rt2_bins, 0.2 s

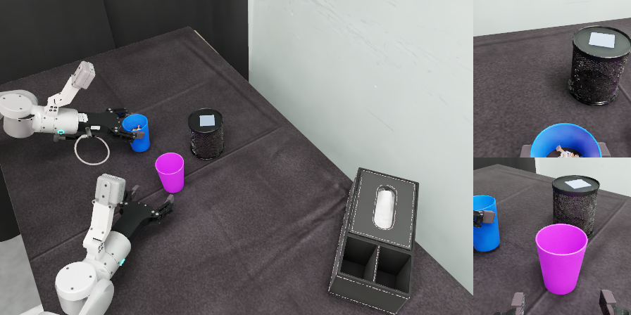R 413 37 67, 73 63 -25, 66 -75 0, 72. L 459 243 78, 89 -14 -43, -16 -99 0, 59. Camera 311 -484 773, 33 56 -76, 86 -51 0

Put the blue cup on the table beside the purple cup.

0 128 128 128 128 128 128 0 128 128 125 128 127 127 0
